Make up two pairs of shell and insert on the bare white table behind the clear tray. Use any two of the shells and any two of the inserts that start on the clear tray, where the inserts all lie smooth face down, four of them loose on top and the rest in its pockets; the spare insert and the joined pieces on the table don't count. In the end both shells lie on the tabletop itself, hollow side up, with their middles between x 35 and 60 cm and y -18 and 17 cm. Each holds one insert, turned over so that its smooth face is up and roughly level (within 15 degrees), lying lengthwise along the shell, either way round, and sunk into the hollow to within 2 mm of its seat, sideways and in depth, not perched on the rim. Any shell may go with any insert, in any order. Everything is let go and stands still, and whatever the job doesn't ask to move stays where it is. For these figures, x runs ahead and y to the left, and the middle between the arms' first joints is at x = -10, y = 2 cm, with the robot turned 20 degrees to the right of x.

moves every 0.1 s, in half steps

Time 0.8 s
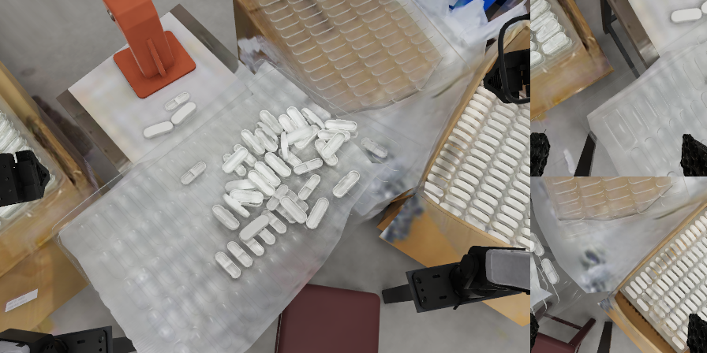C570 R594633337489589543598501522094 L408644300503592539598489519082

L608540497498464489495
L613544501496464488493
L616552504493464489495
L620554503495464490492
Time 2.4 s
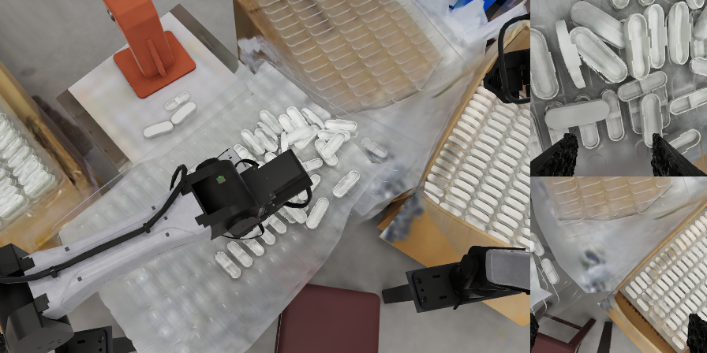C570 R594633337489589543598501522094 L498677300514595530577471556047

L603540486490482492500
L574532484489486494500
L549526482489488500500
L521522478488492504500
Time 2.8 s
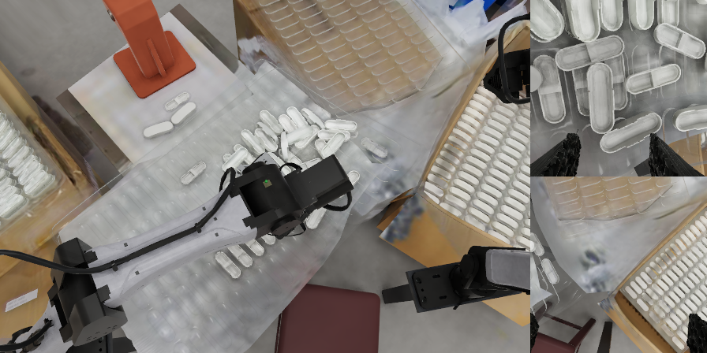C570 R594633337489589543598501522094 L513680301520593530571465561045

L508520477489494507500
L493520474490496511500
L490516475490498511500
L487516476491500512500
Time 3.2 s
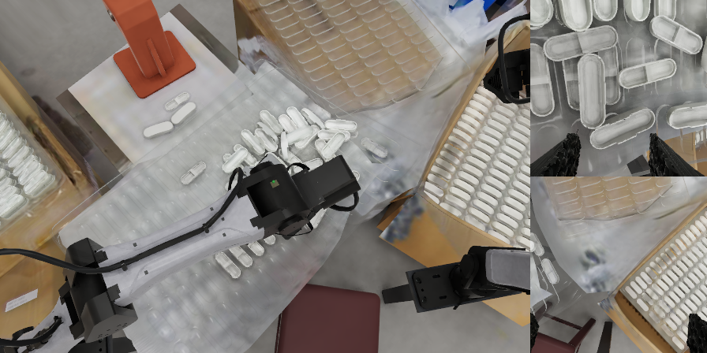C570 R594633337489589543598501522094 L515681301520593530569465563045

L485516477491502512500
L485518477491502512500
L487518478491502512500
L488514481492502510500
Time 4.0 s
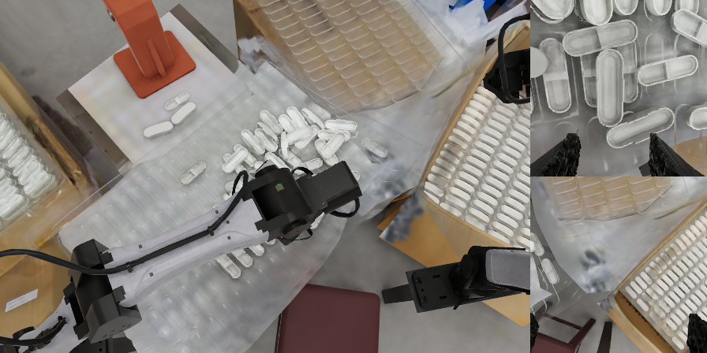C570 R594633337489589543598501522094 L514683298516595526571470564045

hold
hold
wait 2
L497520509499500504495
L494536517497500508495
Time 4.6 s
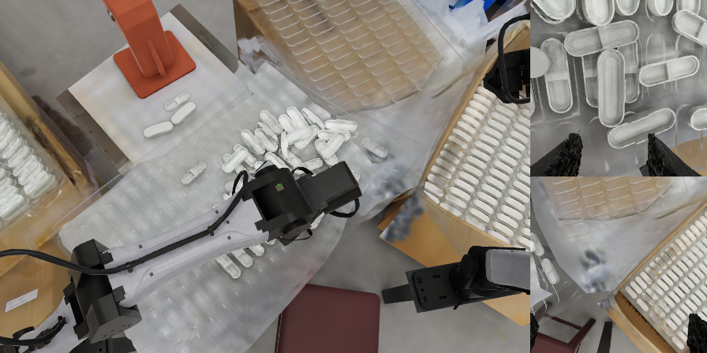C570 R594633337489589543598501522094 L513683298515595526571471564042

L495542519497500508500
L494548521497500508500
L499538521498500506500
L500530523
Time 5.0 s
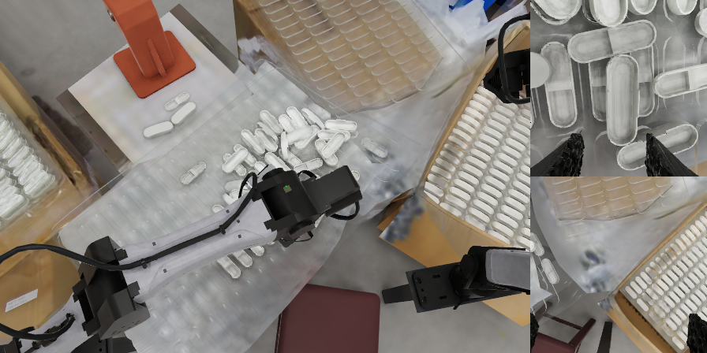C570 R594633337489589543598501522094 L513690297511596524572476565041

L499524525499500502500
L501520526
L504516525500500500500
L506516524
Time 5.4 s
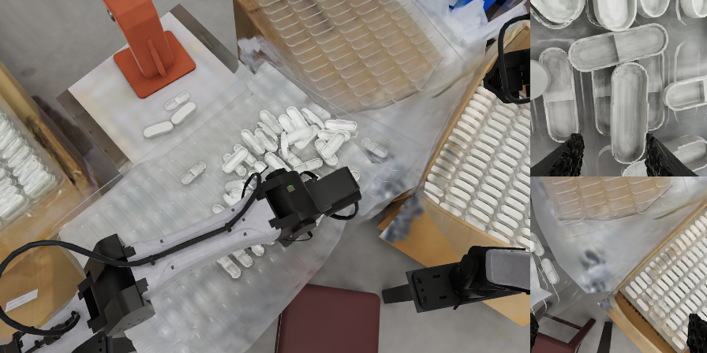C570 R594633337489589543598501522094 L513693298509597523572478566041

L506516524
L505514521
L505512521501502498500
L507510522
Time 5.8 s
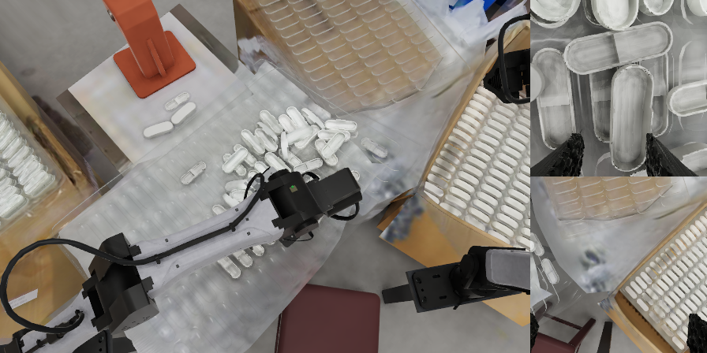C570 R594633337489589543598501522094 L513695298508597523572479566041

L507508522
L505506521
L503506520
L503506520501502498495
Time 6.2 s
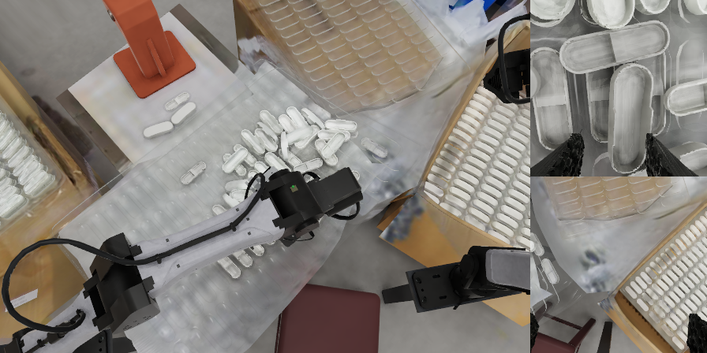C570 R594633337489589543598501522094 L513695298508597523572478565040

L503506520501502498495
L502506518500500500492
L500506511500500500492
L499504504500500500492
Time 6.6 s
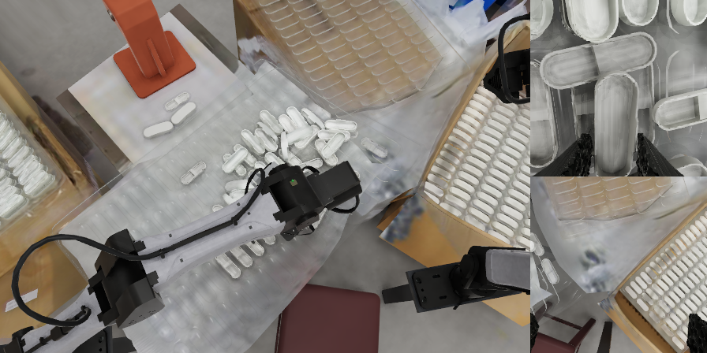C570 R594633337489589543598501522094 L514696301509597523572478565029

L499498497500502500492
L499498497500500500492
L499498497500500500492
L499498497500500500492
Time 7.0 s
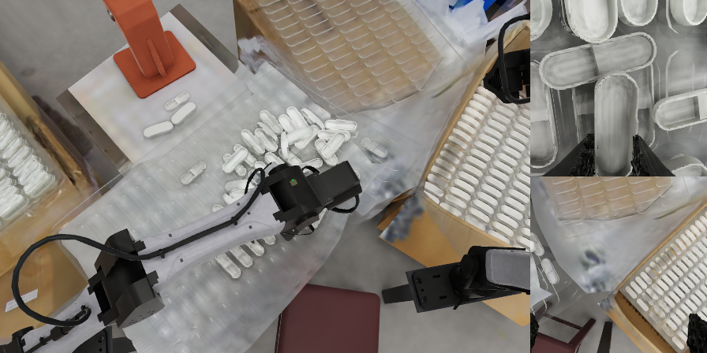C570 R594633337489589543598501522094 L514696301509597523573478565024

L499498497500500500495
L499498497500500500506
hold
hold
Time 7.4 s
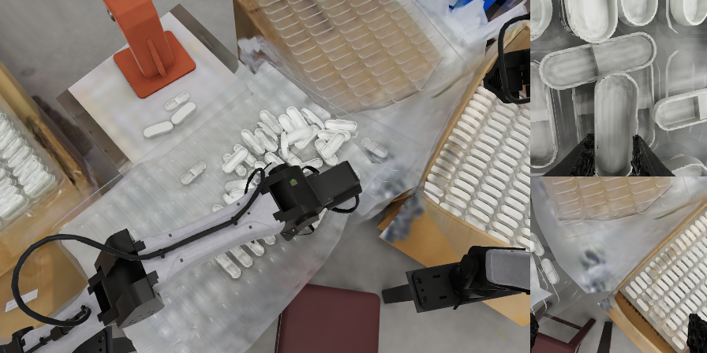C570 R594633337489589543598501522094 L514696301509597523573478565024

hold
hold
hold
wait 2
L498476499501500496500
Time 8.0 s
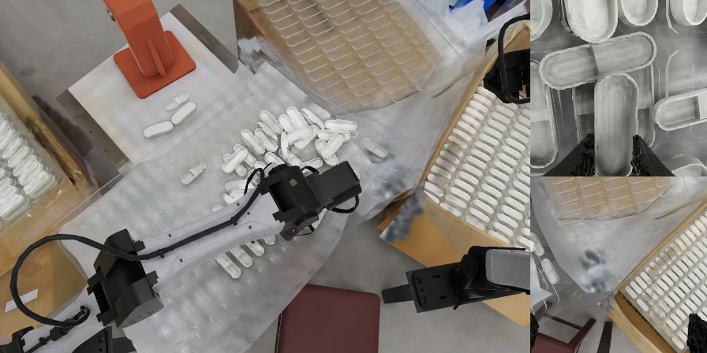C570 R594633337489589543598501522094 L514696301509597523573478565024

L498452499505500493500
L500430500507500488500
L506408502509500482500
L504392508511502481500
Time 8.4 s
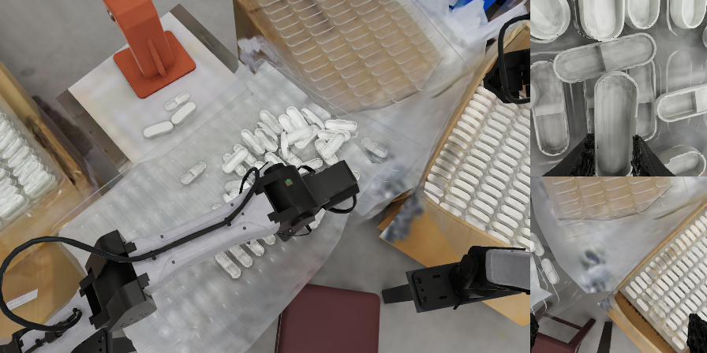C570 R594633337489589543598501522094 L513692300511597524572476565024

L500388513512502479500
L470404525510510489500
L441418540510516497500
L410440561509522505500
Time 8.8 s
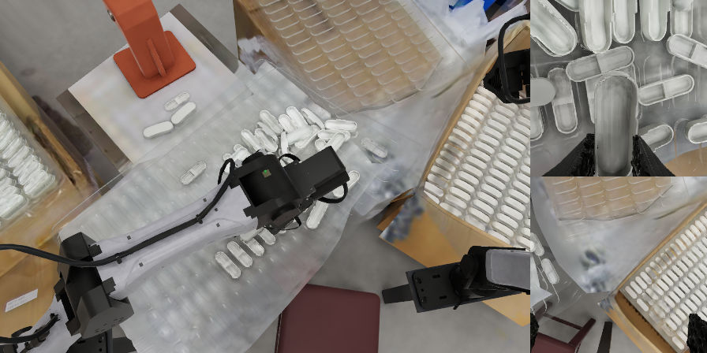C570 R594633337489589543598501522094 L507681303514596526574472561024

L395458572510528508500
L387474576512534509500
L394480581513538505500
L403482586516540502500
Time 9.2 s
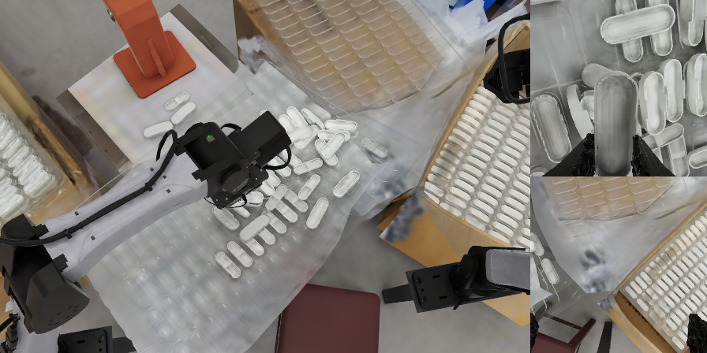C570 R594633337489589543598501522094 L484682313506597522584483552024

L408482590519542501500
L405484591519544501500
L405482591521544501500
L404482595520544503500
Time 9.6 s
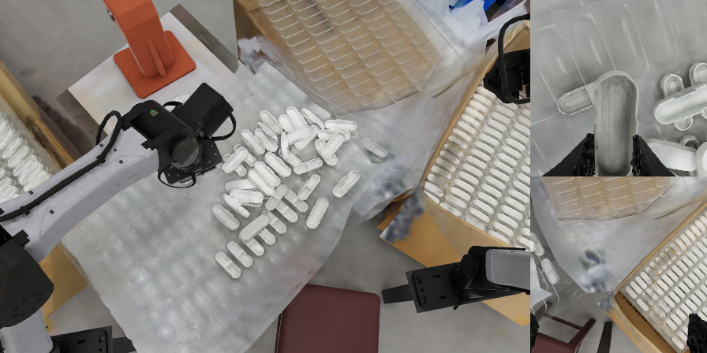C570 R594633337489589543598501522094 L463686324504597522592488538024

L404482595522544504500
L403484597522546504500
L399486595521546506500
L400484598523544506500
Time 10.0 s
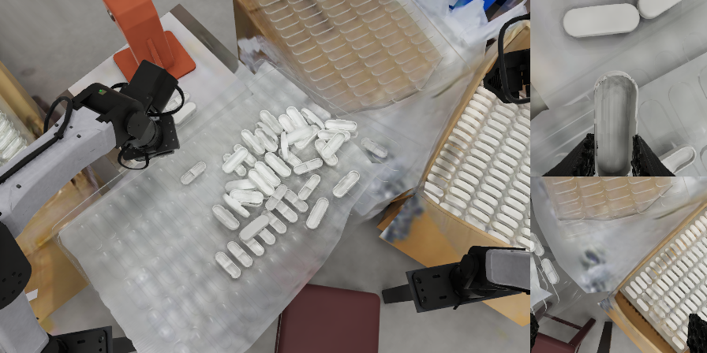C570 R594633337489589543598501522094 L443689335502597523597493522024

L402484598523544506500
L414490590521540506500
L423496583519534505500
L441508574516526504500
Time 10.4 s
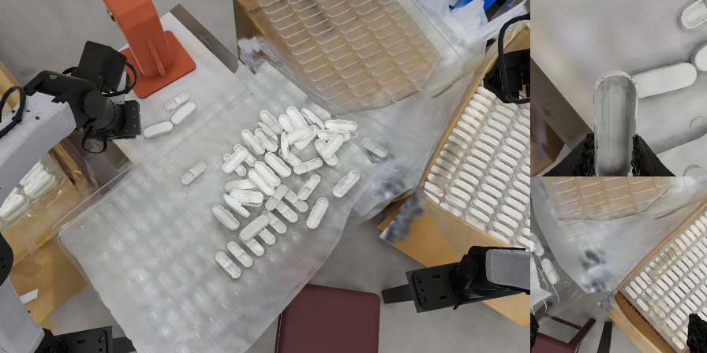C570 R594633337489589543598501522094 L425689345502596527600496507024

L452518568513520500500
L476518553511514500500
L496506545511510498500
L509494539514508497500
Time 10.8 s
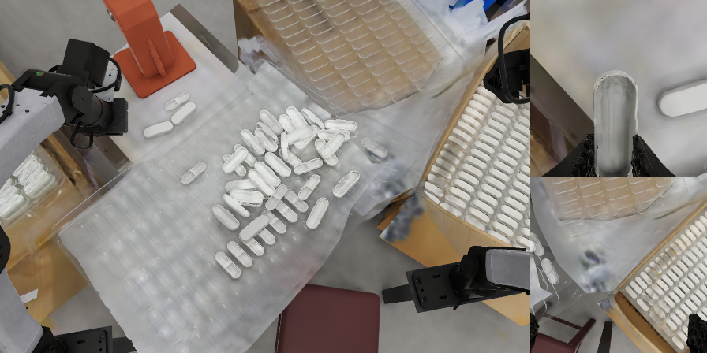C570 R594633337489589543598501522094 L420692348501596527600498502024

L512492536512506496500
L510494536512504496500
L509494533510502495500
L508494531510502495500
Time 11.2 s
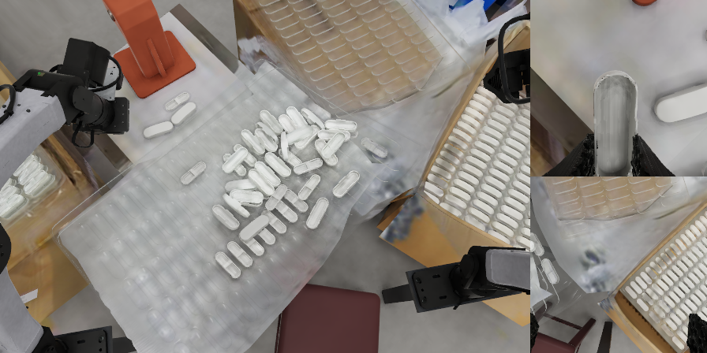C570 R594633337489589543598501522094 L420693350503596529600497500024

L506492525508500496500
L503488520507500498500
L502488513
L498494506
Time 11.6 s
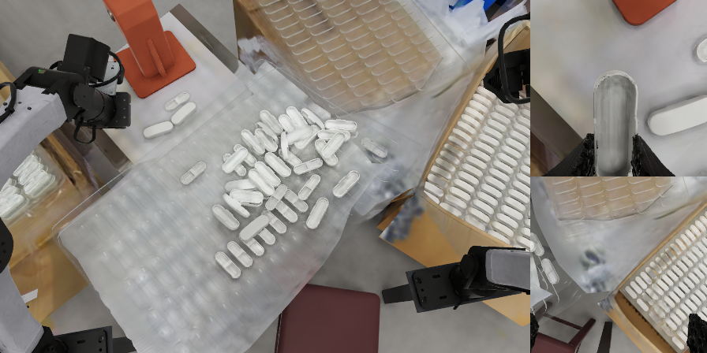C570 R594633337489589543598501522094 L421692353504595532600496499024

hold
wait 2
L492522504496498501500
L488540509491496501500
L488544509491496501500
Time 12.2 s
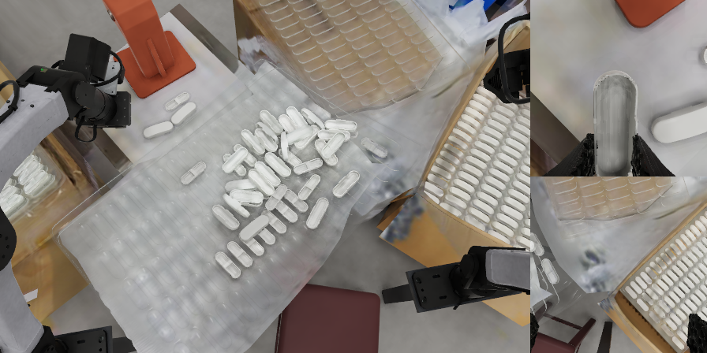C570 R594633337489589543598501522094 L420695354504595530600496500024

L492544505491498501500
L494534504493498502500
L497526508
L496520505
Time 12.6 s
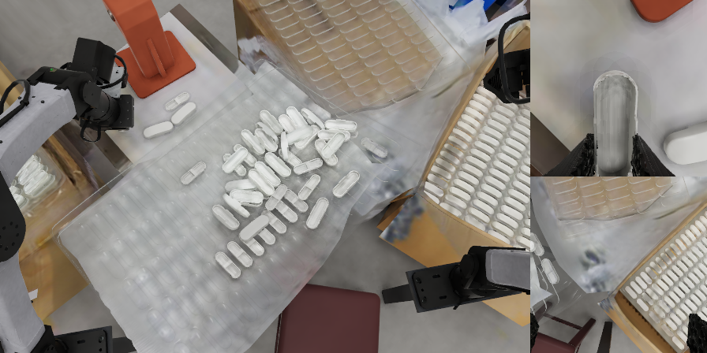C570 R594633337489589543598501522094 L420701355503596527600497501024

L496518501496498501500
L496518501
L496522499496498501500
L497522497493500502500
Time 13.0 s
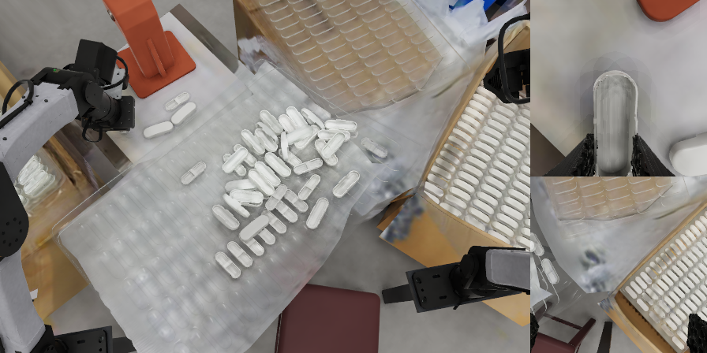C570 R594633337489589543598501522094 L419703355502597525600497501024

L499520497
L499518497
L498514493
L498510493
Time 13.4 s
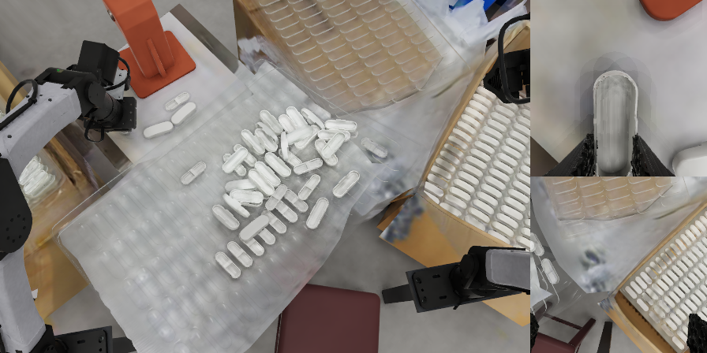C570 R594633337489589543598501522094 L419705356502597524600497501024

L498508493
L498508493
L498508493496498501514
L498508493496498501512
L498508493496498501507
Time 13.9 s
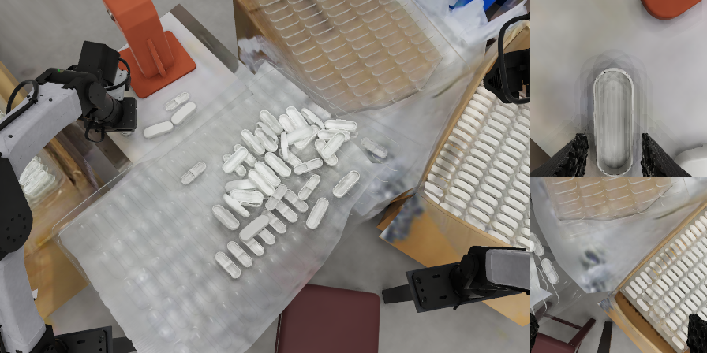C570 R594633337489589543598501522094 L419705355502597524600498501036

L498504495
L498502495
L498500495
L498500495
L498500495
L499500497
hold
L499478497504500499500
L499458497509500499500
L499436497513500498500
L499416497518500498500
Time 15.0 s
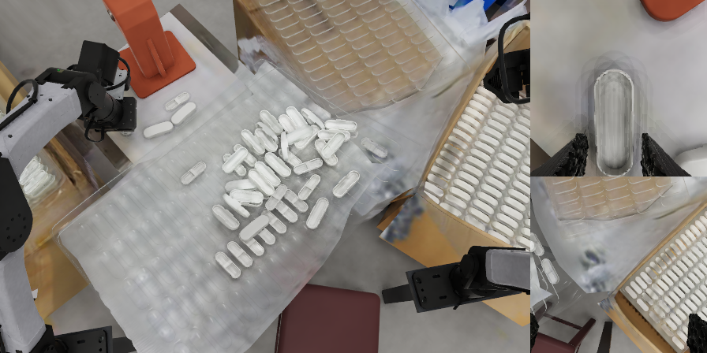C570 R594633337489589543598501522094 L419705356502597524600497502036

L519400490518506496500
L536400477519512494500
L573412456515524495508
L607426439511536493508
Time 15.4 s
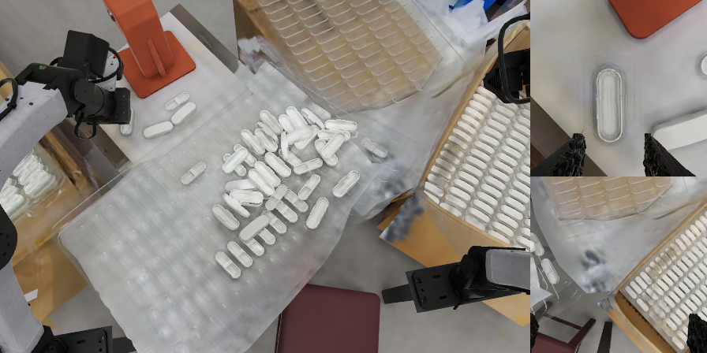C570 R594633337489589543598501522094 L423691355505594533600495498041

L638440431509546493507
L646452428510552491500
L638466425510552491500
L634474430512550490500
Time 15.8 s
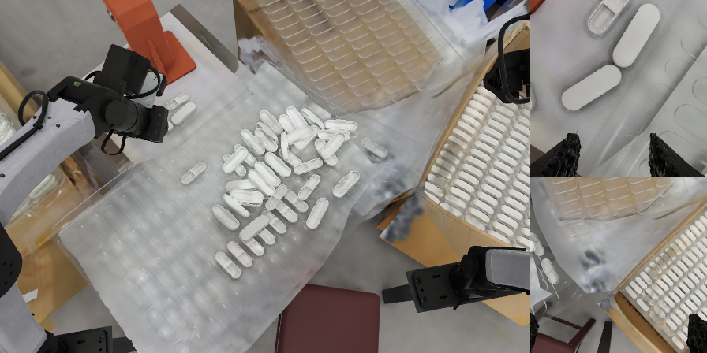C570 R594633337489589543598501522094 L444688344515594530597492475045

L638476437515550488500
L644474444520552486500
L637472450521550484500
L628472453521546484500
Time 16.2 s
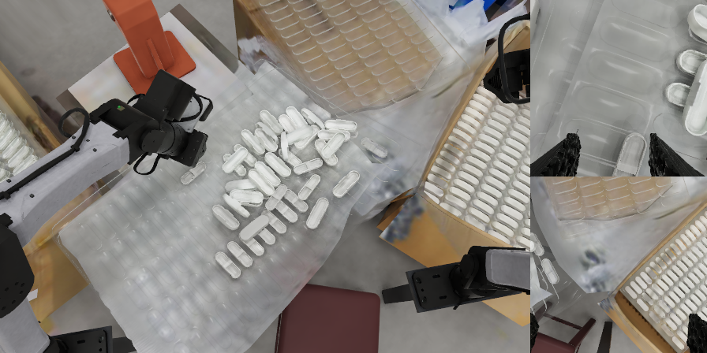C570 R594633337489589543598501522094 L465690334525593527588490453045

L607468463519538483500
L593472468518534485500
L568476476515526488500
L553478483512522490500
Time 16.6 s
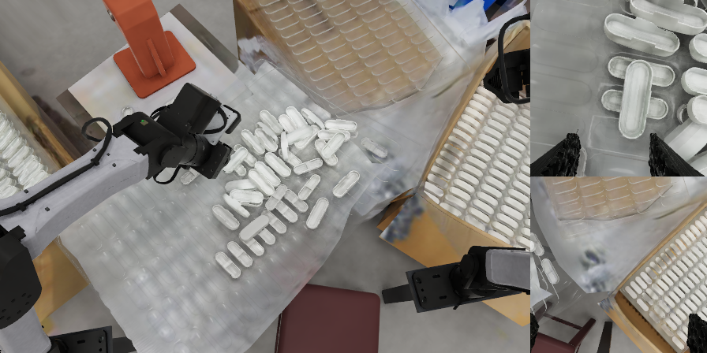C570 R594633337489589543598501522094 L476688330532591527580489442045

L538480490512516491500
L530482494510512491500
L527482495510510491500
L525482494509510493500
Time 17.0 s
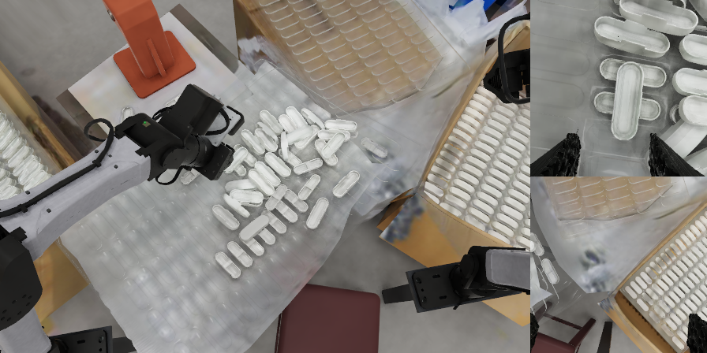C570 R594633337489589543598501522094 L477688330533591527579489440045

L525482494509510493500
L525482494509510493500
L521484495509508493500
L512486496506506496500
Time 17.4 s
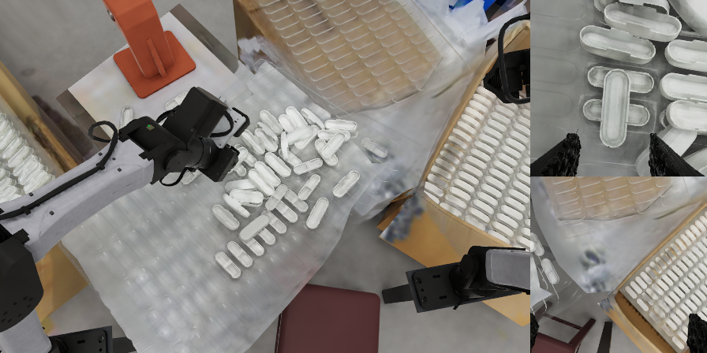C570 R594633337489589543598501522094 L480688329535589527577489437045

L503486499505502498500
L501482503
L499484502
L500492500
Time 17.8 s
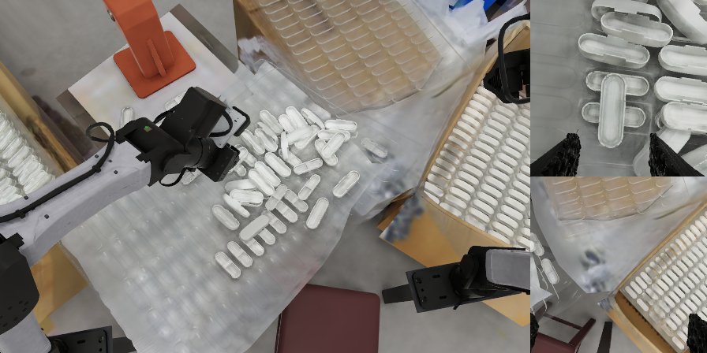C570 R594633337489589543598501522094 L481686329537588529576489436045

hold
L497506497
L496506499
L496506499
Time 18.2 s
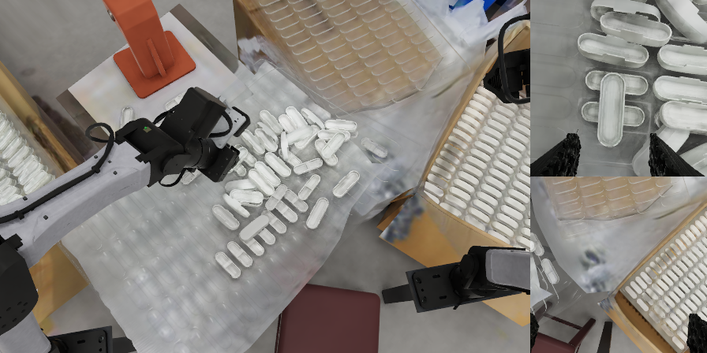C570 R594633337489589543598501522094 L481686329537588529576489436045

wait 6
L507524511499504504500
L514540520498506506500
L516542521498506506500
L519550524497506508496
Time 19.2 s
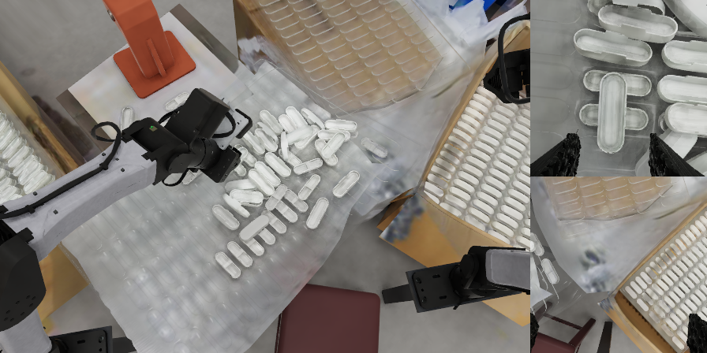C570 R594633337489589543598501522094 L481690329536589527575490435045

L518542526498506506500
L520534527501506504500
L517528523501506503500
L513528517499504504500
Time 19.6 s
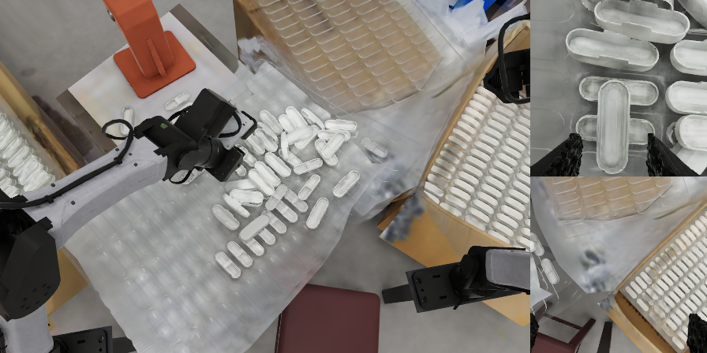C570 R594633337489589543598501522094 L482694331534590525574491434042

L513528517
L513528516499504504500
L510530512
L510528512
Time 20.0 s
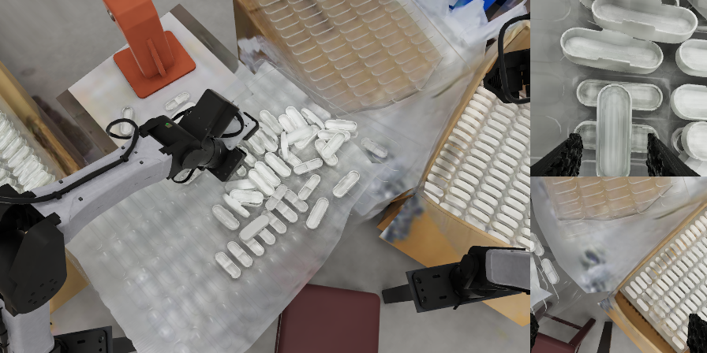C570 R594633337489589543598501522094 L483696332533591524574491433042

L510528512497502503500
L510526512
L510524512
L507518509
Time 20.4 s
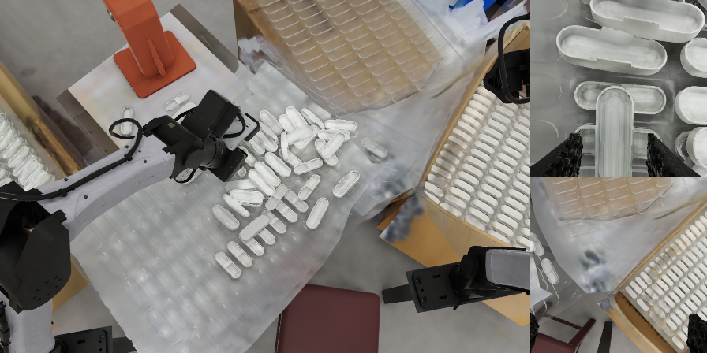C570 R594633337489589543598501522094 L483698332533591524574491433042

L507516509
L507516509499502502495
L506514506499502502495
L503510503499502502492
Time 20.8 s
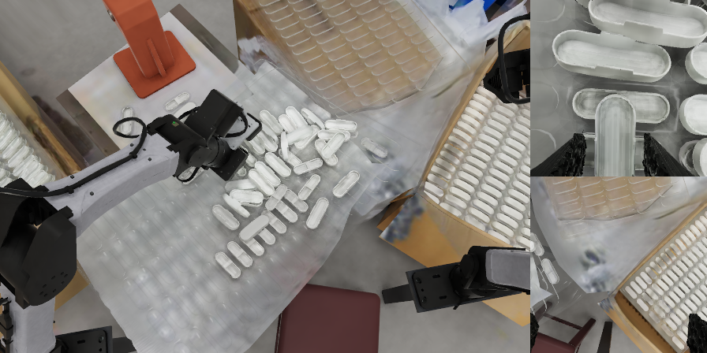C570 R594633337489589543598501522094 L484700333532592523573491433037

L502502501500500500492
L502498501500500500492
L500498500500500500492
L500498500500500500492
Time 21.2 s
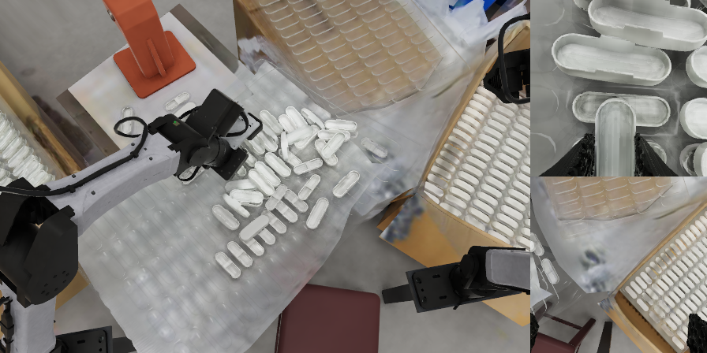C570 R594633337489589543598501522094 L484700333533592523573491432025

L499500497500500500492
L499502497500500500492
L499502497500500500495
L499502497500500500495
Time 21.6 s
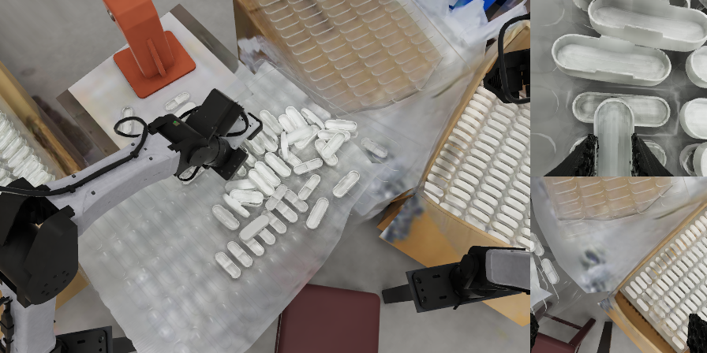C570 R594633337489589543598501522094 L484700333533592523573491432023

L499502497500500500506
hold
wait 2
R489508496498496499500 L499478497503500497500
R476516491498494499500 L498456499506500494500
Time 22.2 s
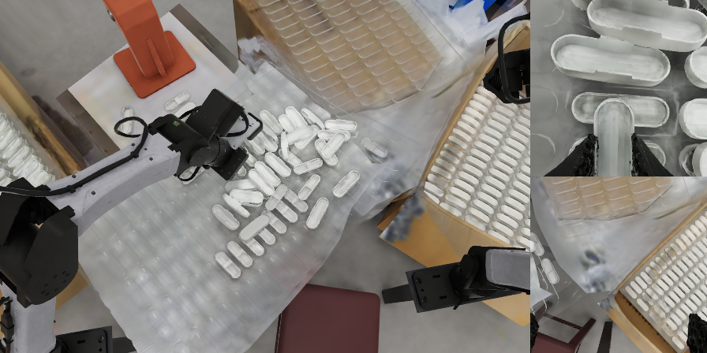C570 R594633337489589543598501522094 L484700333533592523573491432023

R446538480494484498500 L498434499510500491500
R417552472494478498500 L500412500515500488500
R398556465497474497500 L496396505517498487500
R395556466501474496500 L488392509517496487500
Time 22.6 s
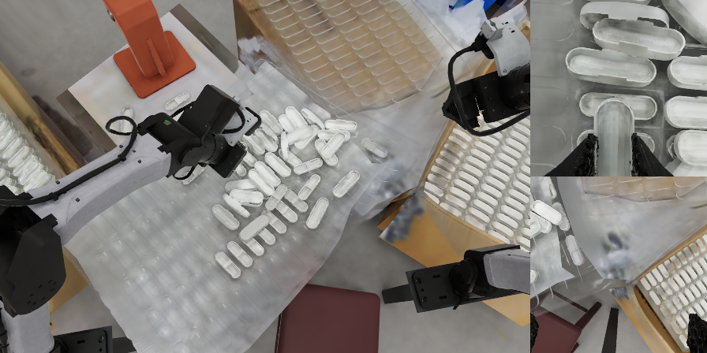C570 R579644331483593532592503539094 L485691333536589528573492432023

R398556471501476496500 L458408521512488491500
R399558474501478496500 L428426533506480496500
R396558477503480499494 L395452549502472501500
R394562476501480498494 L367470560499464504500
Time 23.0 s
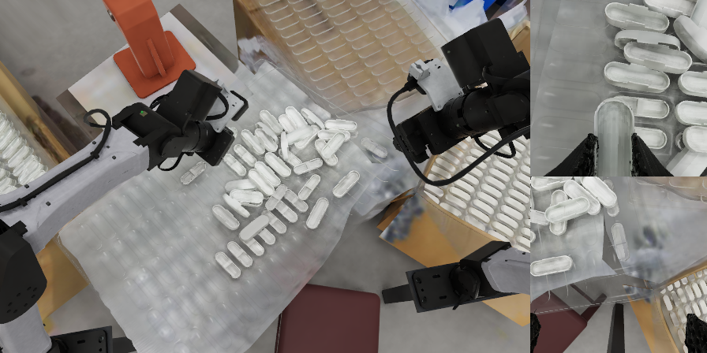C570 R561655323480595524583503556091 L477683339537587534577492437023

R392566480498480499495 L353484564499458504500
R390572481496478499500 L350496562498456506500
R388576480497478497500 L350502560498456506500
R385574477496476499500 L351502563501454504500
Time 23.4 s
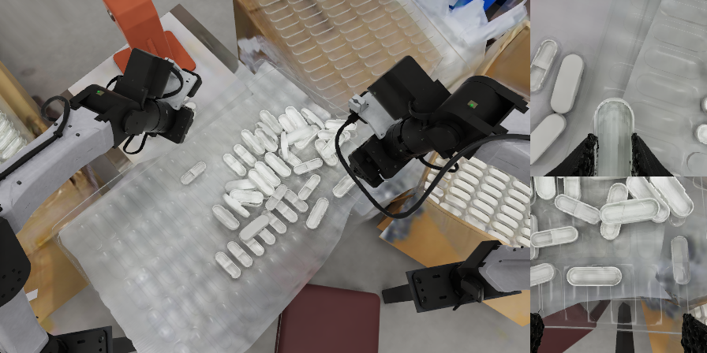C570 R543667317479597516572504569088 L456685350527588539588493453023

R390568479496478499500 L351508563501454504500
R398566482496480499500 L351516565499454504500
R414554484497484501500 L354524568498454506500
R424542485497486503500 L356530575498454506500
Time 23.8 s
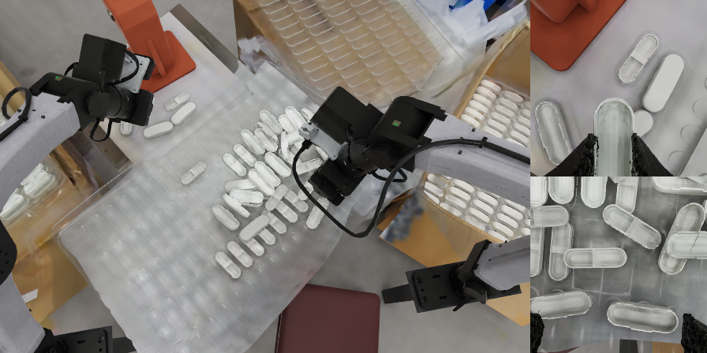C570 R529679313481598510563505578088 L433688358517589543596495473023

R443522492501490504500 L366528575501456504500
R455512496501494504500 L375522569502460505500
R468500501500496506500 L394524557503468503500
R476494502500498506500 L411528551503476503500
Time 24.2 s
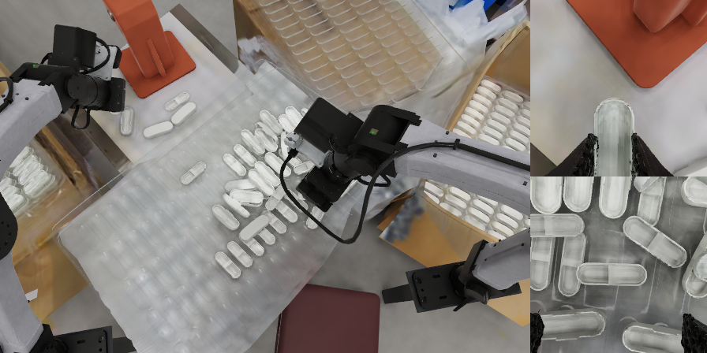C570 R525683312481598508560505580088 L416694367508590543599497489023

R480490503500500506500 L429536542504484501500
R482490502 L438538541504490501500
R482490502 L453520534506492500500
R482490502 L468502529508494501500
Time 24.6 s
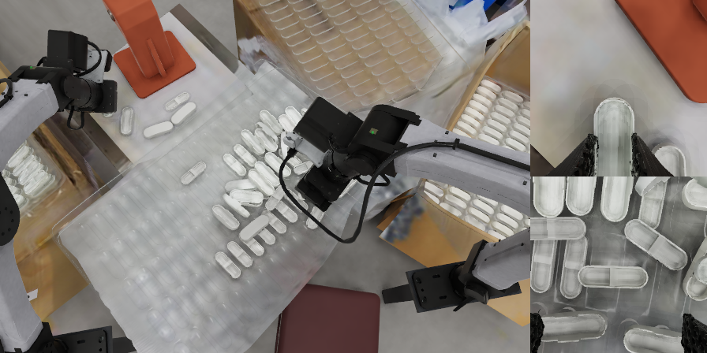C570 R524682312480598508560505580088 L409701369505591542600497494023

R485492501 L480488525509496499500
R489496500 L484486522508498501500
R494498498 L484488520506498500500
L482488519506496500500
